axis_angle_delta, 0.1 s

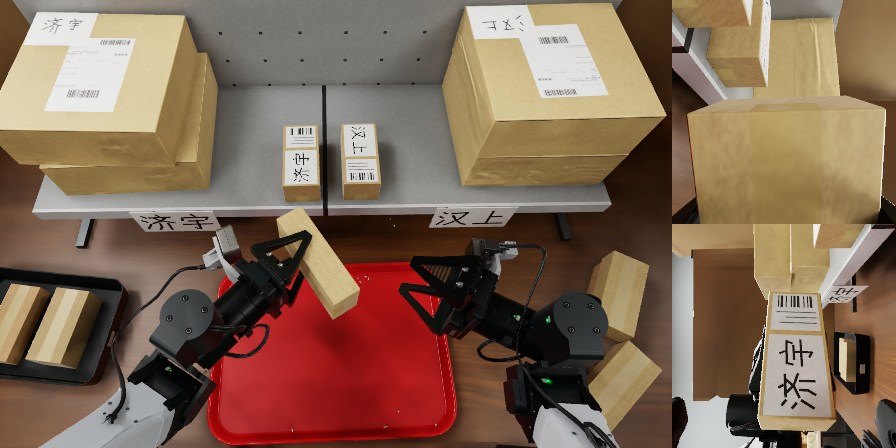R 248 -107 245, 45 89 0, -2 1 -100, 92. L 293 43 232, 74 -67 -4, 3 -3 100, 62. Camera 51 0 784, 46 -1 -89, 1 -100 1

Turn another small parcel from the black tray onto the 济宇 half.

right position: 0.1 0.0 0.2; rotation: -0.32 -0.84 -0.44 0.6; gripper: 9.3
left position: 0.1 0.0 1.0; rotation: -0.79 -0.55 0.25 1.9; gripper: 2.1
